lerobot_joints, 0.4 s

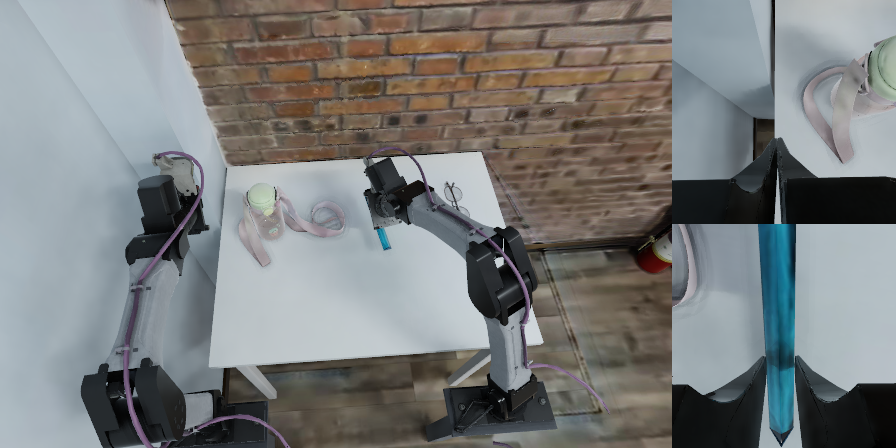R joints 27 122 97 -34 7 13, 451 -91 78, 50 13 -86, 22 -98 -2, 21. L joints 4 81 69 -22 3 2, 410 331 235, 83 1 -56, 1 -100 0, 0. Camera -98 46 1001, 51 -2 -86, -6 -100 -1
{"right_j1.pos": 27.0, "right_j2.pos": 121.9, "right_j3.pos": 96.8, "right_j4.pos": -34.3, "right_j5.pos": 6.6, "right_j6.pos": 13.2, "right_grip.pos": 24, "left_j1.pos": 3.7, "left_j2.pos": 80.6, "left_j3.pos": 68.9, "left_j4.pos": -22.4, "left_j5.pos": 2.8, "left_j6.pos": 1.8, "left_grip.pos": 0}

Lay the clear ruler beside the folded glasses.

{"right_j1.pos": 14.1, "right_j2.pos": 133.9, "right_j3.pos": 115.0, "right_j4.pos": -45.6, "right_j5.pos": 3.2, "right_j6.pos": 7.5, "right_grip.pos": 0, "left_j1.pos": 3.7, "left_j2.pos": 80.6, "left_j3.pos": 68.9, "left_j4.pos": -22.4, "left_j5.pos": 2.8, "left_j6.pos": 1.8, "left_grip.pos": 0}
